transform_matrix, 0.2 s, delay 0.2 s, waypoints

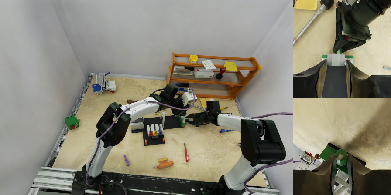R 388 -187 26, 45 34 -83, -84 -17 -52, 21. L 380 -138 127, 18 -84 -52, -98 -21 -1, 34. Camera -83 53 819, 62 4 -79, 8 -100 2
right matrix: 0.321 -0.836 0.445 0.388 -0.925 -0.175 0.339 -0.187 -0.205 -0.520 -0.829 0.026; gripper: 0.021
left matrix: 0.103 -0.978 0.181 0.380 -0.509 -0.208 -0.835 -0.138 0.855 -0.006 -0.519 0.127; gripper: 0.034

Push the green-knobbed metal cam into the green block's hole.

right matrix: 0.324 -0.837 0.441 0.388 -0.922 -0.175 0.346 -0.187 -0.212 -0.518 -0.828 0.026; gripper: 0.005
left matrix: 0.097 -0.977 0.191 0.382 -0.495 -0.214 -0.842 -0.138 0.863 -0.013 -0.504 0.120; gripper: 0.016
